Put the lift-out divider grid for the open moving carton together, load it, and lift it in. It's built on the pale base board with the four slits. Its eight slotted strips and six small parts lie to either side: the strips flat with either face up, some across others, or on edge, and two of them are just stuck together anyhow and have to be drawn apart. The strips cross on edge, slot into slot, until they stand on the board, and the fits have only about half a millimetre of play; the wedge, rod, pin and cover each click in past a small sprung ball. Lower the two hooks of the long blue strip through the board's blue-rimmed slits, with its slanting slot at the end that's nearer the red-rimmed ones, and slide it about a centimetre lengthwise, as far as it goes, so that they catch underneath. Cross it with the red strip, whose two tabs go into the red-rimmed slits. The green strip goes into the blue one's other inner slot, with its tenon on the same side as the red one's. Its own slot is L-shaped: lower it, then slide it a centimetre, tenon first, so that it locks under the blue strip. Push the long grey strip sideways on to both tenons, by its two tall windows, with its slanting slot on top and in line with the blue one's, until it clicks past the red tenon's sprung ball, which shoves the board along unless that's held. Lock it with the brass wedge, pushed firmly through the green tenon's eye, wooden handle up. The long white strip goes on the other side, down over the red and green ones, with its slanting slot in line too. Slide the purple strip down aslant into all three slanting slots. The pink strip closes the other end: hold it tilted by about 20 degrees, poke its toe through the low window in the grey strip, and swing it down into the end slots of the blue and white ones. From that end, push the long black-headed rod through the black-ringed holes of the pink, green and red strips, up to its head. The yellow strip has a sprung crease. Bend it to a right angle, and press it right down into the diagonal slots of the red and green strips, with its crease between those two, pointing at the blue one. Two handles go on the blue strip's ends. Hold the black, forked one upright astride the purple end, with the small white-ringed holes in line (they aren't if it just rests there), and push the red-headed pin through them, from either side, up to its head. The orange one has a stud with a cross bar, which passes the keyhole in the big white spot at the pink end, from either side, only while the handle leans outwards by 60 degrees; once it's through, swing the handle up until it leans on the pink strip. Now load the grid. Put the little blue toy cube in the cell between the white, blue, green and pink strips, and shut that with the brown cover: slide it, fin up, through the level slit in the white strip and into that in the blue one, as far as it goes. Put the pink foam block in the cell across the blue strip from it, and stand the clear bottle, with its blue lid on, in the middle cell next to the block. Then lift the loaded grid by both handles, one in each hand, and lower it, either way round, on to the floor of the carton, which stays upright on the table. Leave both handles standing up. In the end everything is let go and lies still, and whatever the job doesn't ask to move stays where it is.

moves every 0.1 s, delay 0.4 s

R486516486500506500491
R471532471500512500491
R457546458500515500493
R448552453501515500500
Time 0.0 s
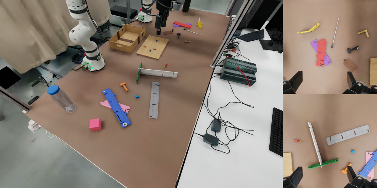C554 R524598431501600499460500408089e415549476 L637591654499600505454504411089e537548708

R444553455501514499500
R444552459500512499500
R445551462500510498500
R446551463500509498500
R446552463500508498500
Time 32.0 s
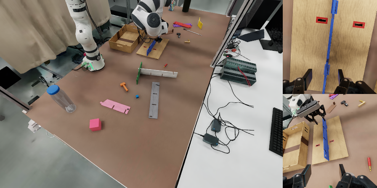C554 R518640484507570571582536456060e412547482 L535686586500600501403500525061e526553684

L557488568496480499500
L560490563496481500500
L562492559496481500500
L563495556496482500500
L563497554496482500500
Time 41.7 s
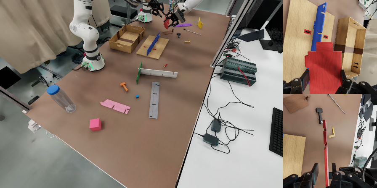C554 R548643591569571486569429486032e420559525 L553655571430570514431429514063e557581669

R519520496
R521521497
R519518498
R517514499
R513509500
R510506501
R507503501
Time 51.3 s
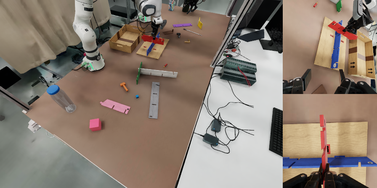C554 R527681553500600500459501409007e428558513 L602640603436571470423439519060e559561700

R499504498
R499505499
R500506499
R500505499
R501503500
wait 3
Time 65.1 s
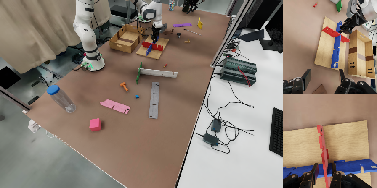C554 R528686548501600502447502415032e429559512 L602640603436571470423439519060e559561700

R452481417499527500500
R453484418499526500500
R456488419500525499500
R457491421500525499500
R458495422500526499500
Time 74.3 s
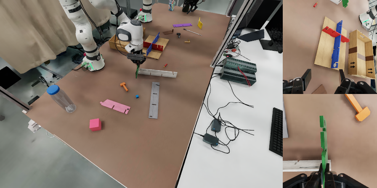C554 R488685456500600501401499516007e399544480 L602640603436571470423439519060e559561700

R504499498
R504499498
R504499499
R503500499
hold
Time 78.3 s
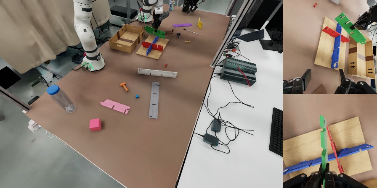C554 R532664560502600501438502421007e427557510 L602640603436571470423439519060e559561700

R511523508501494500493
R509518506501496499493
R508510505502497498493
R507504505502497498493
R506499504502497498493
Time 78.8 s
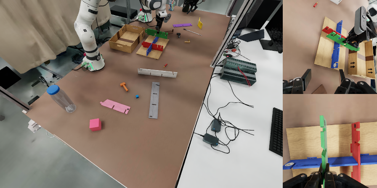C554 R538678573499600501456500410007e439569518 L602640603436571470423439519060e559561700

R506497504502497498493
R506496504502497499493
R505496504502497499493
R504497503
R503499502
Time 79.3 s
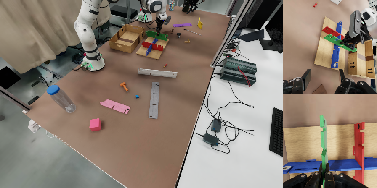C554 R539682574499600500457500410007e441571519 L602640603436571470423439519060e559561700

hold
hold
hold
hold
hold
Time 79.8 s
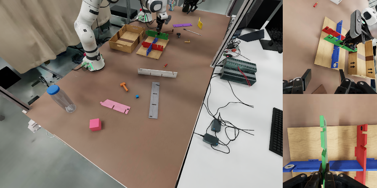C554 R540681575500600502459502409007e441571519 L602640603436571470423439519060e559561700

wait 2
R499501500
R499503500499501499493
R499505500
R498506500
R498505500
R497503500
R497501499
R497500499
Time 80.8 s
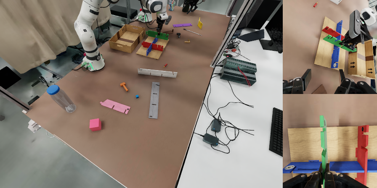C554 R540682575500600502459502409007e441572519 L602640603436571470423439519060e559561700

R498500499
R497500499
R497500499
R497500499
R498500498
R498500498
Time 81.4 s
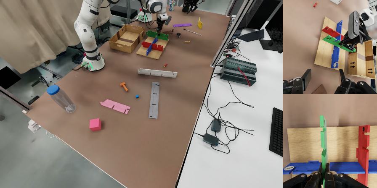C554 R540683575500600502459502409007e441572520 L602640603436571470423439519060e559561700

R499499498
R499498498
R499498498
R499498498
R499498498
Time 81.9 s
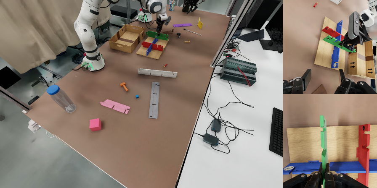C554 R540683575501600502459502409007e441572520 L602640603436571470423439519060e559561700

R499499499
R499499499
R499499498
R499501499
hold
R500503499
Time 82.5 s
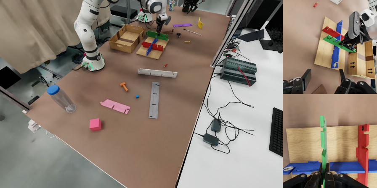C554 R540683575501600502458502409007e441572520 L602640603436571470423439519060e559561700

R500503500
R500503499
R501503499
R501502499
R501502499
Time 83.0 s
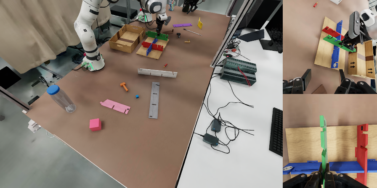C554 R539683574501600501458502409007e441572520 L602640603436571470423439519060e559561700

R501502500
R502502501
R502502501
R502503502
R502504501
R502505501
R502505501
R502505502
R502504502
R502504502
R502504502
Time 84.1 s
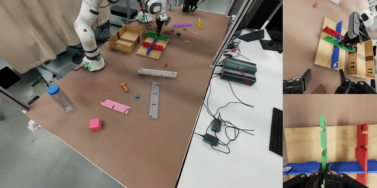C554 R539684574501600501458502409007e441572520 L602640603436571470423439519060e559561700

R502504502
R502504502
R502504502
R502503502
R502502502
R502501502
R502500502
R502499502
R502499501
hold
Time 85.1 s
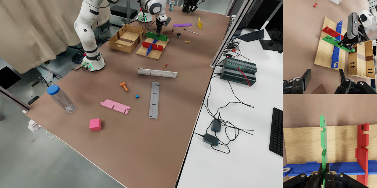C554 R539685574501600501458501409007e441572520 L602640603436571470423439519060e559561700

hold
hold
hold
R500503500
R500507500
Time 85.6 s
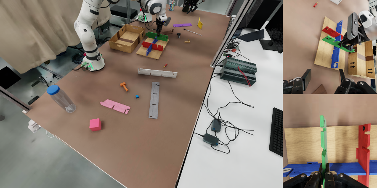C554 R540685575501600501459502409007e441573520 L602640603436571470423439519060e559561700

R500510500
R500512500
R500513500
R501513501
R501509501
R501505501
R501502501
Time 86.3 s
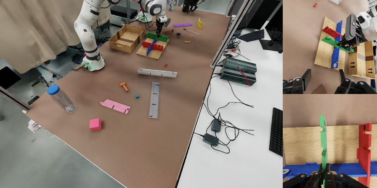C554 R540689575500600501459501409007e442574521 L602640603436571470423439519060e559561700

hold
hold
hold
hold
hold
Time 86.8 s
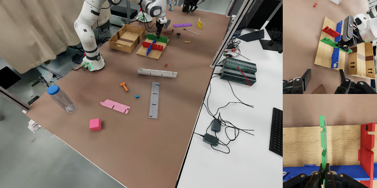C554 R540691575501600501459501409007e443575521 L602640603436571470423439519060e559561700

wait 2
R499502500
R499503500
R499505500
R498506500
R499508500
R499510500
R499508499
R499505499
R499502499
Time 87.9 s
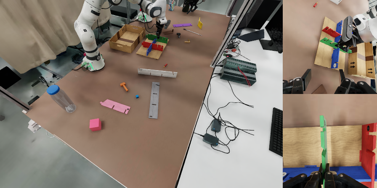C554 R540692575501600501459502409007e443575521 L602640603436571470423439519060e559561700

hold
hold
hold
hold
hold
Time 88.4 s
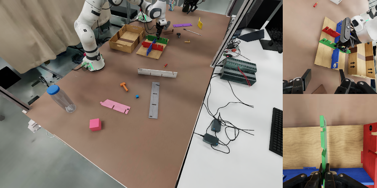C554 R540695575501600501459502409007e444577522 L602640603436571470423439519060e559561700

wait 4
R499504499
R499508500
R500512500
R500515501
R501515501
R501514501
R501511501
R501508501
R501505501
R501504501
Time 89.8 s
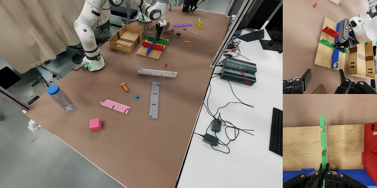C554 R540697575501600501458502409007e444577522 L602640603436571470423439519060e559561700

R501504501
R501503501
R502502501
R502500501
R502500501
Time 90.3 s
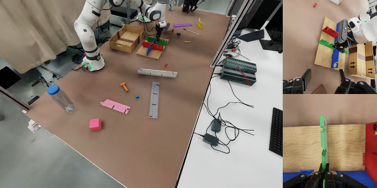C554 R540699575501600501458502409007e445578522 L602640603436571470423439519060e559561700

R502500501
R502500501
R502500501
R502500501
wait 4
R498500501
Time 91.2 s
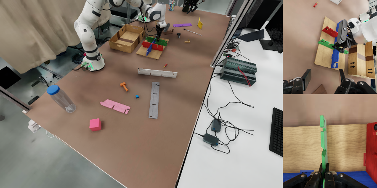C554 R540700575501600501458502409007e445578522 L602640603436571470423439519060e559561700

R495499501
R493499502
R491499503
R489499504
R487499505
R487499505
R487499505
R487499505
R487499505
R488499504
R490499501
R494499499
R498499496
R500499495
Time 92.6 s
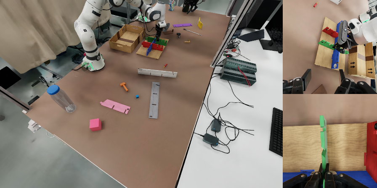C554 R538700577501600502459502409007e445578523 L602640603436571470423439519060e559561700

R501499495
R501499495
R502499496
R502499496
R502499496
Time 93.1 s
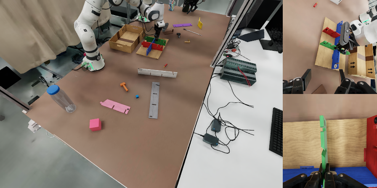C554 R536700577501600502459502409007e444577523 L602640603436571470423439519060e559561700

R502499497
R502499497
R502499497
R501499498
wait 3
R498499501499498501493
R497498502
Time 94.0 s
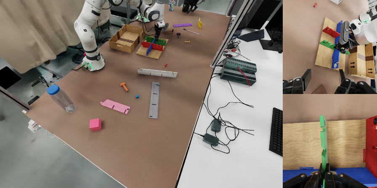C554 R537700576501600502458502409007e444577522 L602640603436571470423439519060e559561700

R497498503
R498499503
R499499503
R499499503
R499499503
R499499503
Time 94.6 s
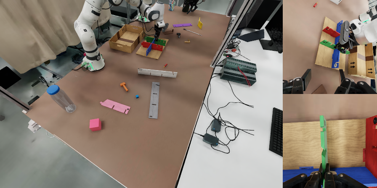C554 R536699576500600501458501409007e444577522 L602640603436571470423439519060e559561700

R499499503
R499499503
R500499503
R501499503
R501499503
R501499503
R502499502
R502499502
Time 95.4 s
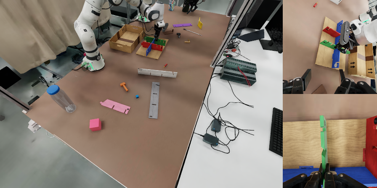C554 R536699576500600501460501409007e444577523 L602640603436571470423439519060e559561700

R502499502
R502499502
R502499502
R502499501
R503499501
R503499501
R503499501501500499519
R502500500501500499519
R502500500501500499519
R499503499500500500510
R497505497
R497505497
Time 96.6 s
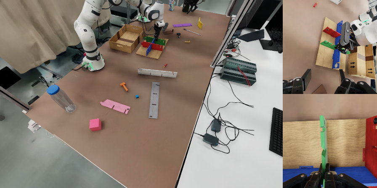C554 R536699577500600501460501408011e443577523 L602640603436571470423439519060e559561700

R497505497
R497505498
R498504498
R500502499
hold
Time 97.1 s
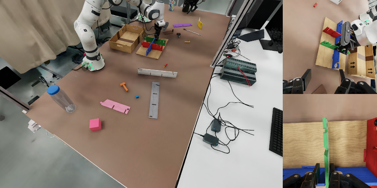C554 R536698577501600501460501408025e443577523 L602640603436571470423439519060e559561700

hold
R501483501
R501466500
R499455485500507500540
R495449468500515501540
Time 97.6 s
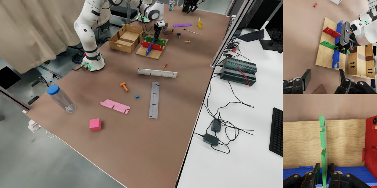C554 R536699577500600501460501408025e443575522 L602640603436571470423439519060e559561700

R490455443500521502540
R485464425500524502540
R480474415500524503535
R477480413501523503526
R476485415502521502518
R477487417502520501509
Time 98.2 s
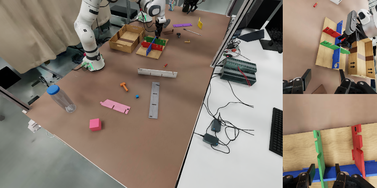C554 R539686568503600501449502414049e440570518 L602640603436571470423439519060e559561700

R478489419502519501500
R480490420503518500500
R481491422503518500500
R482493422503517500500
R483494422503516500500
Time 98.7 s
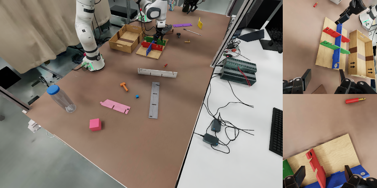C554 R536681533501600498429499430080e433559506 L602640603436571470423439519060e559561700

R485495423503515500500
R486496423503514499500
R487497423503514499500
R487498423503514499500
R488499423503514499500
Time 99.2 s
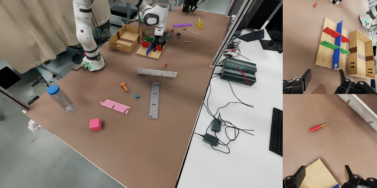C554 R532680496500600498414499449080e428554495 L602640603436571470423439519060e559561700

R489501423503514499500
R490502423503514499500
R492506423502515499500
R494509422502516499500
R498513421502517499500
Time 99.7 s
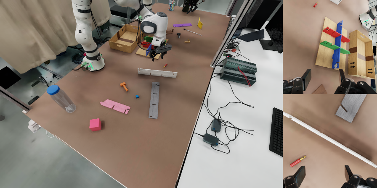C554 R527680463500600498406499466080e427554487 L602640603436571470423439519060e559561700

R500515419501518500500
R502520419501521500500
R503525420501523500500
R505536438501520500500
R507546455501516500500
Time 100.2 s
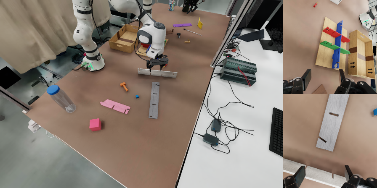C554 R522683435500600499401500485080e429556480 L602640603436571470423439519060e559561700

R511536476501510500500
R513523490501506500500
R515509498501503499500
R515500500
R512496500501502498500
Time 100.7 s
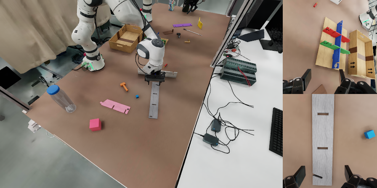C554 R518695408499600500400499510080e439564472 L602640603436571470423439519060e559561700

R510497500501503498500
R507499500
R504501500
R501502500
hold
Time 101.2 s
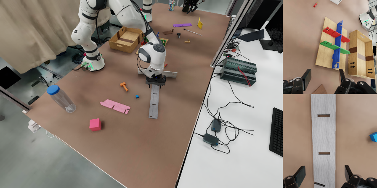C554 R521697407500600500401500511080e442567471 L602640603436571470423439519060e559561700

hold
hold
R499499501
hold
hold
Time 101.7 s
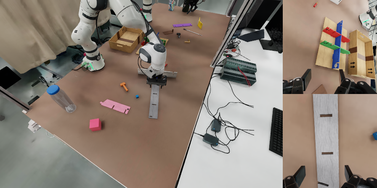C554 R522698407501600500401501513080e443568471 L602640603436571470423439519060e559561700

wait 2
R499516501
R499532500
R499541499
R500545497
R502538495
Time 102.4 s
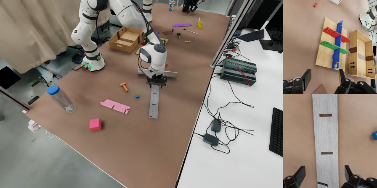C554 R522698407500600501401500513080e443569471 L602640603436571470423439519060e559561700

R504529495498497499500
R505519494498497499500
R505512494498497498500
R505507494498497498500
R504504494498497498500
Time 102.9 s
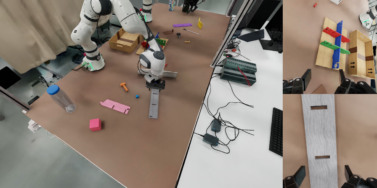C554 R521711409499600502401498515080e447574469 L602640603436571470423439519060e559561700

R503502495499497498500
R503501495499498498500
R503502495499498498500
R502502496498498498500
R501502498
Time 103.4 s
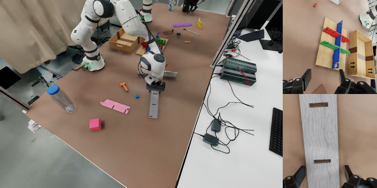C554 R521714409498600502401498515080e449576468 L602640603436571470423439519060e559561700

hold
hold
hold
R498499501
R498499501
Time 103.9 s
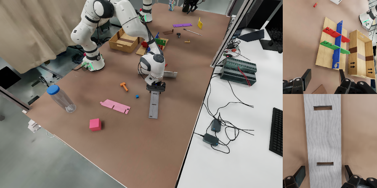C554 R522715407500600500401500513080e449577468 L602640603436571470423439519060e559561700

R498499501
R498499501
R499499501
R499498501
R500498501
R500498501
R500498501
R500498502
R500498502
R500498501
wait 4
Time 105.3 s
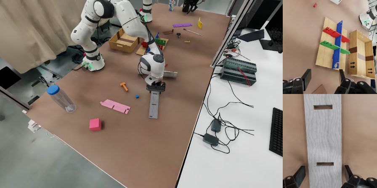C554 R522715407500600500401500512080e450577468 L602640603436571470423439519060e559561700

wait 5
R500500500500500501460 L490497492506492499472
R500500500500500501460 L480495484511485498472
R500489500500500501460 L462490470515478497474
R499479500501500501460 L446485460517475496484
R500457503502502500460 L435483454517475495494
R500438505503504500460 L430483453517475495500
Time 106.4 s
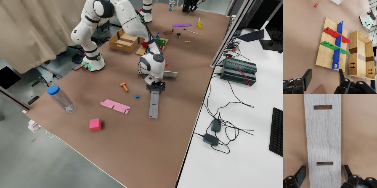C554 R522715407500600500401500512068e449576469 L601640601438572469422438513047e556559699

R500423513507512498460 L430484454515475496500
R499415521511520497490 L432486454513476497500
R498417532514525496490 L435489454512476497500
R498422540516527496490 L436491453511476497500
R499431550517528497490 L437493452511476497500
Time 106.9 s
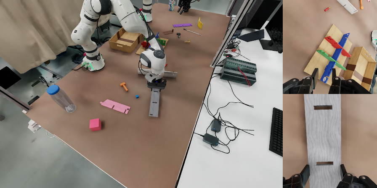C554 R523704408502600502401501515064e446572470 L582635584449580468421442482031e544553697

R501437557518529498490 L438495451511476497500
R503445564519529499490 L438498449510474496500
R504449567520529500490 L439499447510473496500
R504455571520528502490 L444505447509471497500
R504459574521528503490 L450511446508470498500
